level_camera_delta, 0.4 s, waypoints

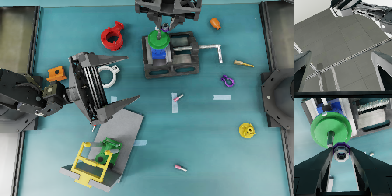R 41 487 317, 1 100 -3, 98 -2 -17, 21. L -45 386 131, 95 -25 20, -28 -33 90, 77. Camera 673, -2 97 23, 100 2 0

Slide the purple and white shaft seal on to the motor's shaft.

R487496500501499504488 L500500500500500500501
